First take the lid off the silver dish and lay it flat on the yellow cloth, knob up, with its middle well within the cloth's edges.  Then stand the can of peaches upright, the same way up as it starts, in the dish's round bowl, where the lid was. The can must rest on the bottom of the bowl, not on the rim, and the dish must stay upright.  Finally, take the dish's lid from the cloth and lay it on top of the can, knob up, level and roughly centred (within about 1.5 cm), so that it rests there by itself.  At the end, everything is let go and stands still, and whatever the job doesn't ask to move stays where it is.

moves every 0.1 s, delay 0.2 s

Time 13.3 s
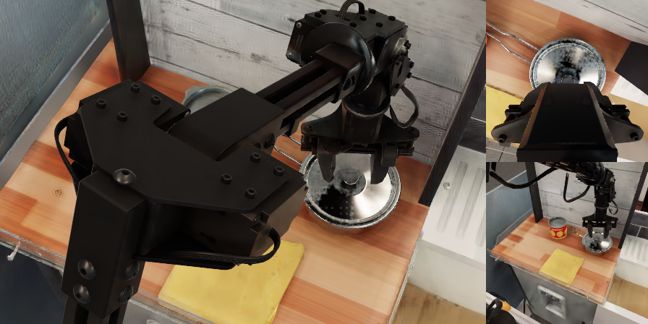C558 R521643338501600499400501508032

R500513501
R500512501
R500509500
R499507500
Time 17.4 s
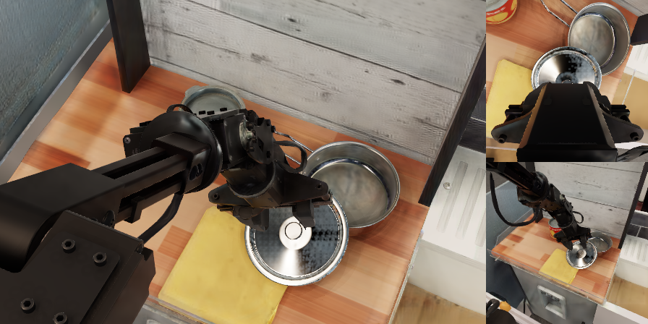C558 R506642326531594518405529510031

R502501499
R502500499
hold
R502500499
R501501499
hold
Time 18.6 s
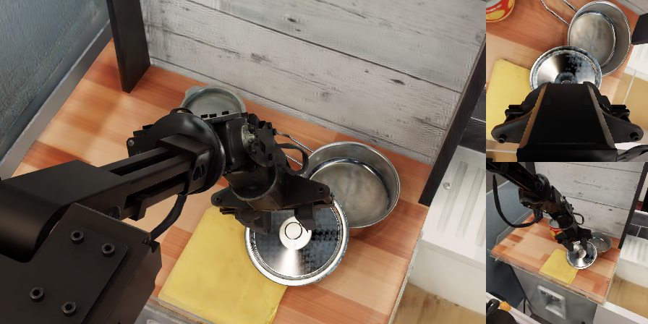C558 R507643326531594518405529510031

R504513500502501504500
R501510500
R500507499
R499504500501500501469
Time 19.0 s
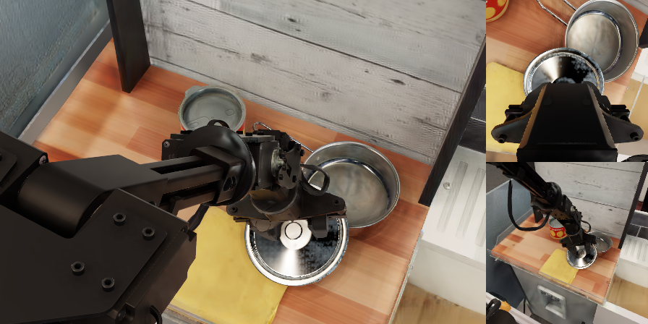C558 R509648327525594521403523510031

R499502500500500500469
R499501500500501500482
R498501500500501501484
R498501499500500501484
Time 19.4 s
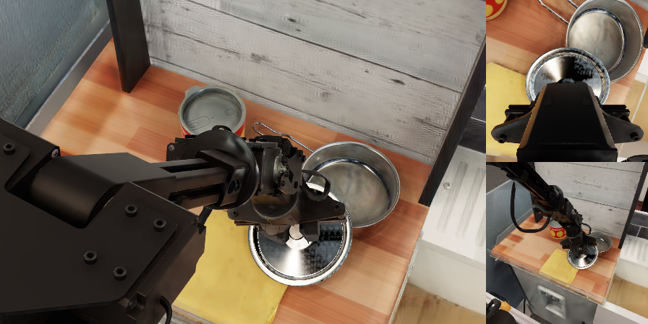C558 R509649327524594522403523510016

R499501500500499500484
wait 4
R500492501498500502490
R501484502497500504490
R495478500495501506490
R491472500495501507490
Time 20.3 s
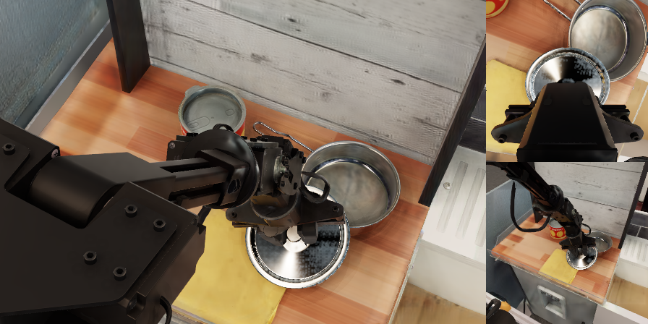C558 R508649326521596519402520509016

R475483496495500508490
R462498492494500509490
R467512494493499509490
R481520496494499508490
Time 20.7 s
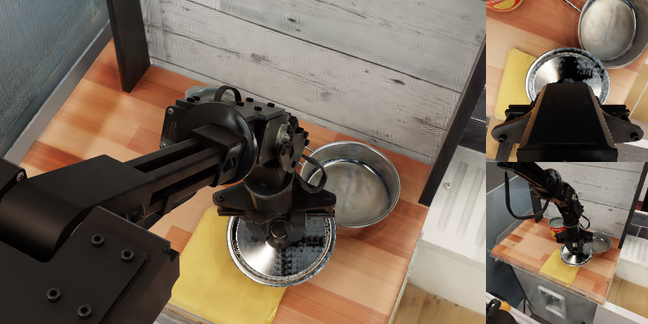C558 R502644323511599509401510509016

R493519499496500505490
R498516498497500503490
R500509501
R500505501
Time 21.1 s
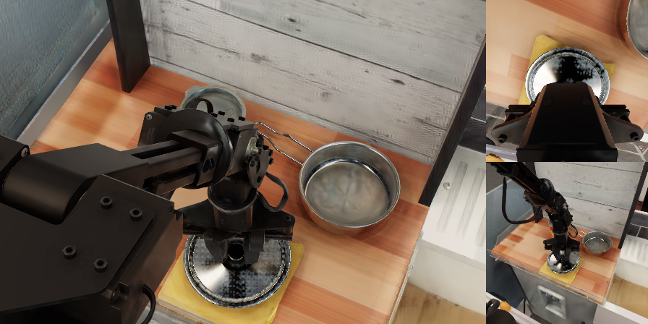C558 R495650321502600501400502509016

R499502501501500500516
R499500501501500500516
R500499501500500500513
hold
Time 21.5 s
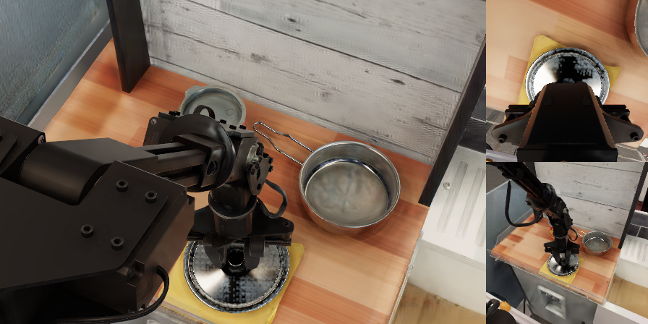C558 R495652321502600501400502508023

hold
hold
R501493502
R501487503
R500474507
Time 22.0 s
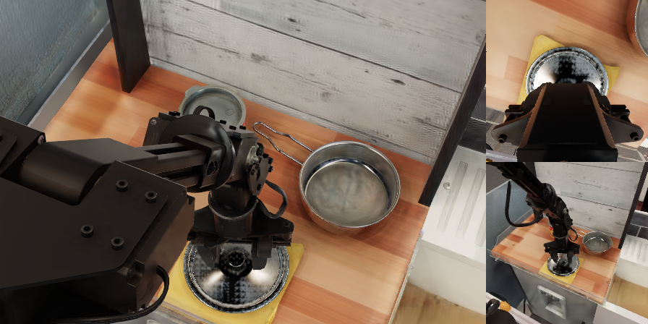C558 R495652321502600501400502508030

R498463512
R493462528
R487467541
R483476548
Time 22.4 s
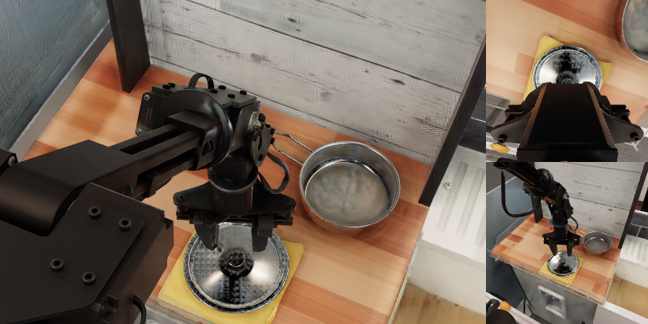C558 R495643324501600498400501508030

R481484549
R481494548
R481498547
R485507535
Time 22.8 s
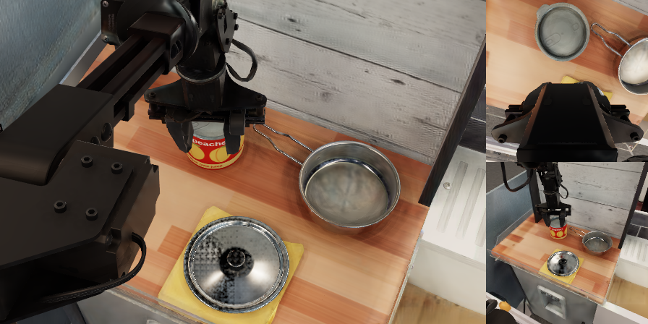C558 R489633343503600502400503509030

R488514525
R494513511
R497510504
R499504501
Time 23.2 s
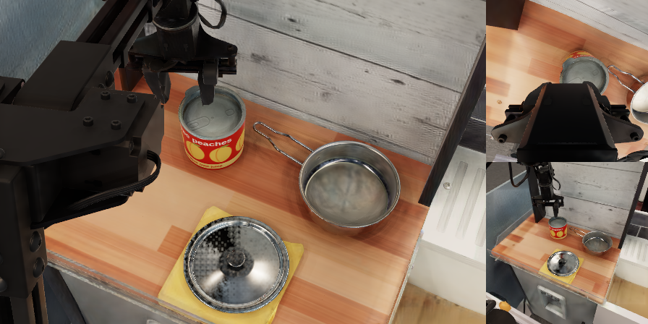C558 R484636355503600501400502508030

R498502501
hold
hold
R498506500
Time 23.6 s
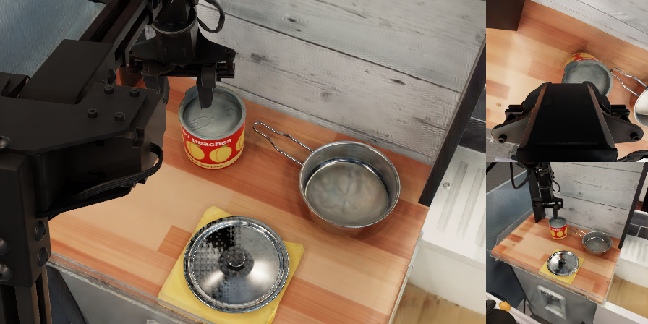C558 R483637355502600500400502508030

R496512500
R496514499
R497515499
R498511499
R498507499
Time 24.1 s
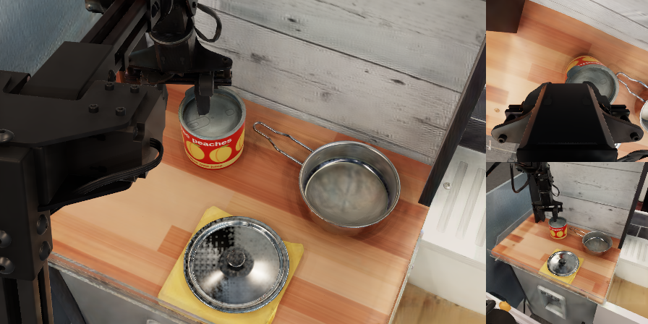C558 R483641356502600502400502508030

R499503499500500500469
R499501499500500500469
R499501499500500500482
R499501500500500500493
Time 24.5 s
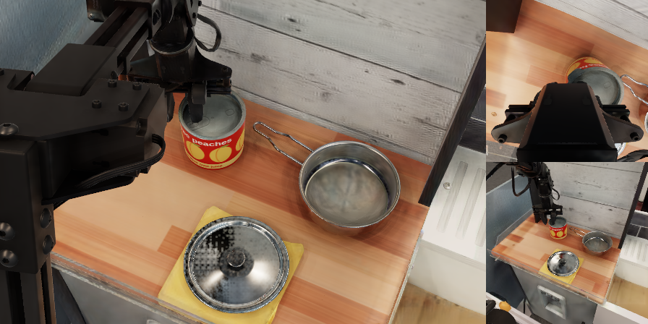C558 R482644356502600502400502508013

R499500500500500500493
R499500500500500500493
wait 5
R500493501
R501485503
R501472502
R503461501
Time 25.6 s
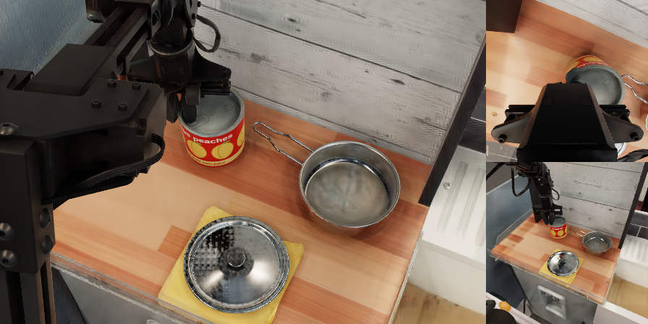C558 R482643355502600501400502508007

R519462493
R535469485
R549480476
R555487472
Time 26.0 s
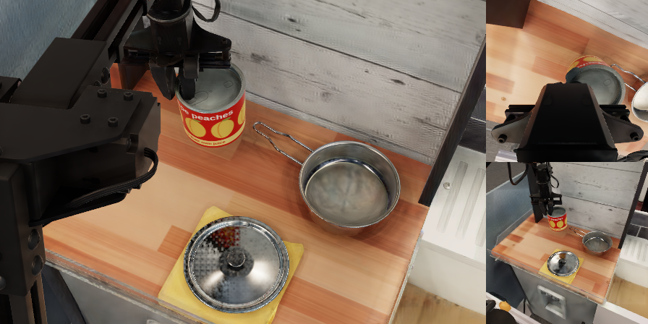C558 R484632354502600500400502507007

R554494471
R553498471
R542504477
R533509481
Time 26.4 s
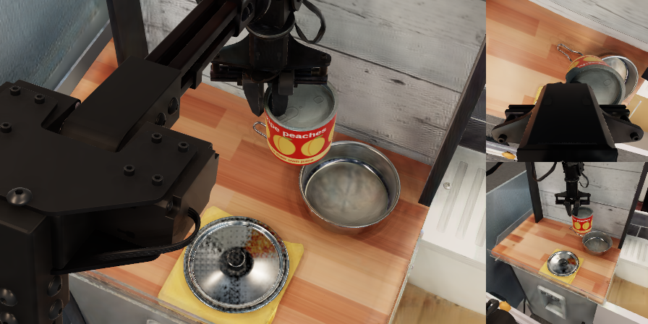C558 R505629345502600500400502507007

R517511490
R507510495
R502506498
R502502498
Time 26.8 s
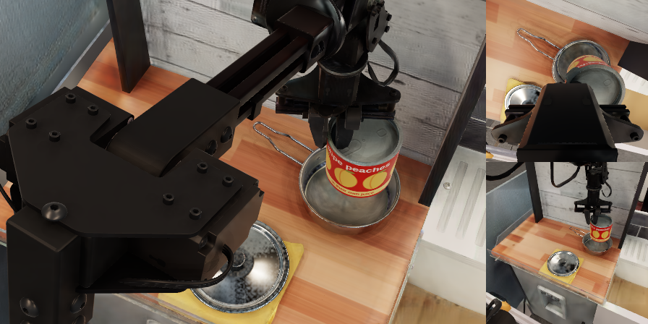C558 R516632339502600501401502510007

R502500499
R502500499
R502500499
R502500498
R502499499
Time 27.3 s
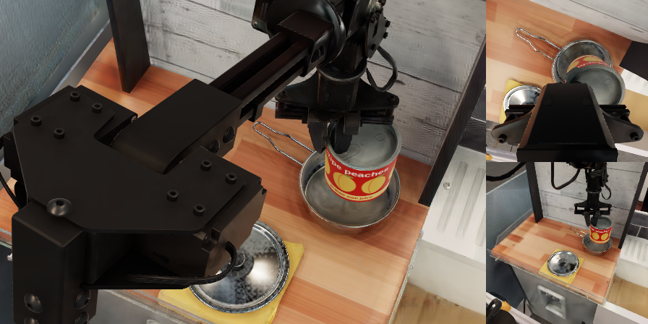C558 R516633339502600501400502510007

hold
hold
R499506500
R499512500
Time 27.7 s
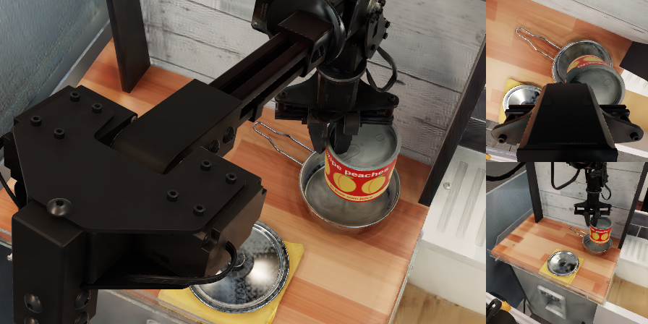C558 R516633339502600501400502509007

R499517499
R499520498
R499516498
R499513499
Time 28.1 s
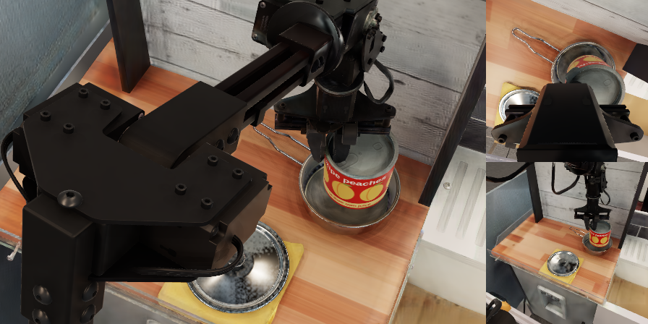C558 R516637339502600502400502509007

R500508499
R500505499
R500502499500500500525
R501500500500500500525
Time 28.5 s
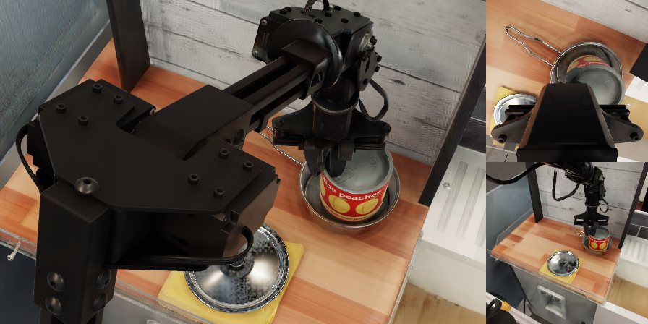C558 R515642339502600501400501509007

R501501499499501500519
hold
hold
hold
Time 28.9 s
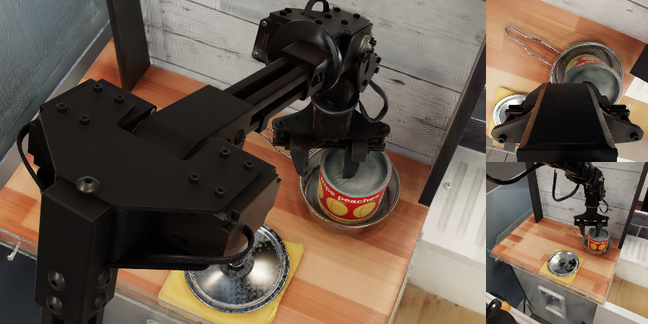C558 R515642339502600501400502509031

R501493501
R501486503
R496478498
R491473493
R476483481
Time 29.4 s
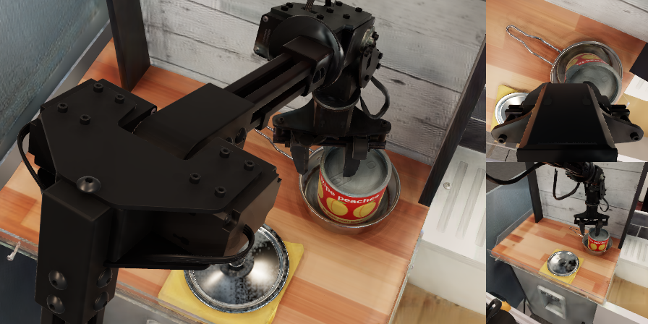C558 R515641339501600499400501509031

R463495471
R457508468
R459515469
R471521477
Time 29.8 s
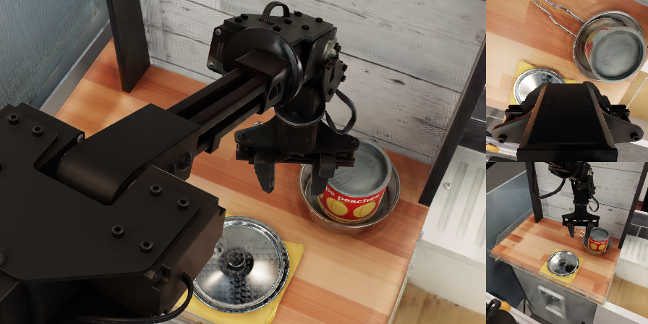C558 R505637330500600499400500509031

R481523485
R491517494
R496512498
R499506500
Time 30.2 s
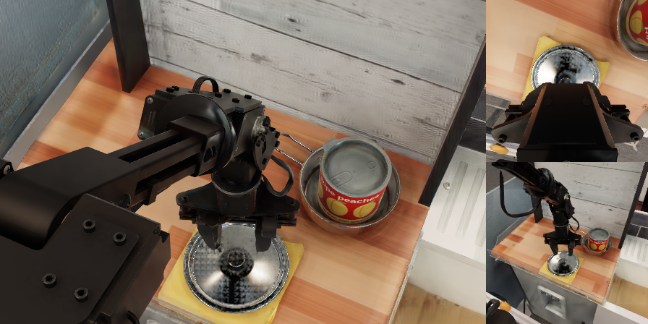C558 R495645322501600501400501509031

R499503499
hold
hold
R500506499
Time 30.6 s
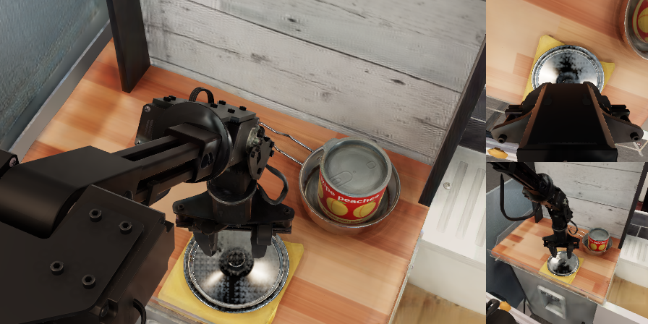C558 R495647322501600501400501508031

R501512498
R500515497
R500515497
R500511498
R500507498
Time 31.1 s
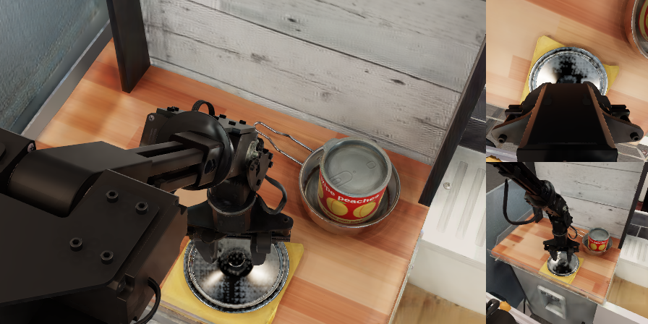C558 R495651322501600502400501508031

R500503499500500500469
R500501499500500500469
R500500499500500500482
R500500499500500500484
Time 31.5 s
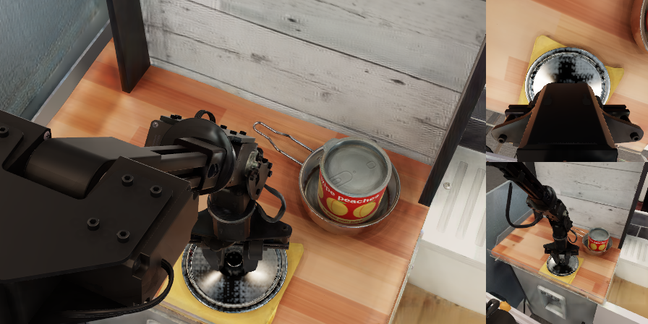C558 R495653321501600502400501508017

R500501499500499500484
R500500499500500500484
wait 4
R501493501
R501485503
R508467506
R515451511
R531450522504500498490
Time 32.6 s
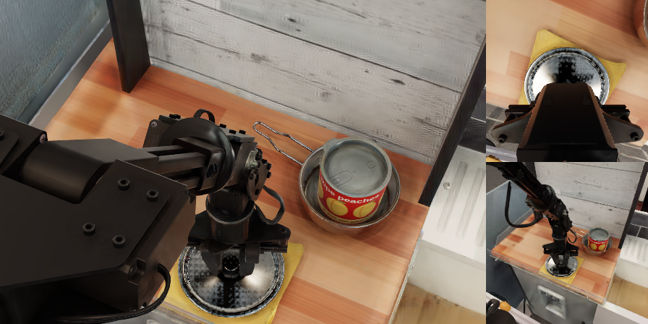C558 R494651320499600498400500509016

R541458526503500498490
R549471528
R551482529
R543497523
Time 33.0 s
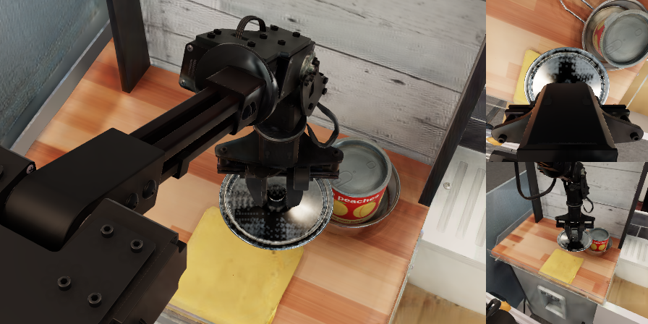C558 R506633329502600501400502508016

R534507518
R518510509
R507510503
R502504501
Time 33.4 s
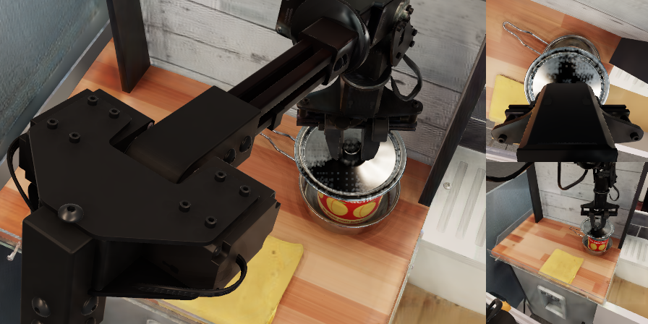C558 R521633337502600501400502509016

R501500501
R502499502
R502499502
R502499502
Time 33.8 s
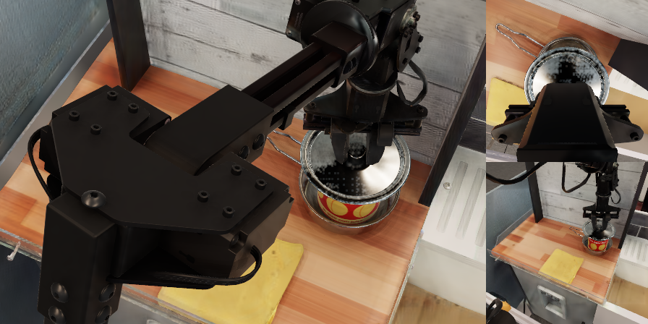C558 R521635338501600500400501509016

R501498501
hold
R501503501
R502507502
R501509501
R501510500
R500507500
R500506499
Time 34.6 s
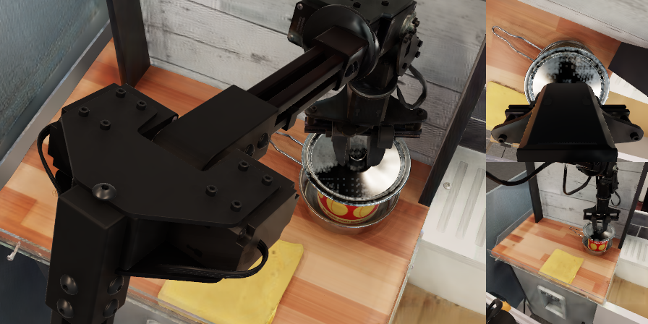C558 R522637339502600501400502509016

R500503499499500501516
R500501499500500501516
R500501499500500500514
hold
